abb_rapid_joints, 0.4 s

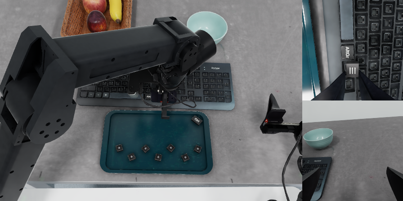R joints 1 1 0 -11 1 4, 239 -304 127, 97 0 -24, -2 -100 -7, 88. L joints -52 130 106 -61 -15 -138, 316 -23 36, 22 12 -97, 97 -7 22, 14. Camera -33 5 623, 48 0 -87, -1 -100 0
T_ROB_R: MoveAbsJ [0.9,1.2,0.0,-11.1,0.8,4.1], vmax, fine, tool0;
T_ROB_R: g_MoveTo 87.8;
T_ROB_L: MoveAbsJ [-52.1,130.1,105.5,-61.5,-15.3,-137.6], vmax, fine, tool0;
T_ROB_L: g_MoveTo 14.3;

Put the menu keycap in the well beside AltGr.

T_ROB_L: MoveAbsJ [-52.5,130.1,104.8,-60.6,-16.8,-138.9], vmax, fine, tool0;
T_ROB_L: g_MoveTo 7.7;
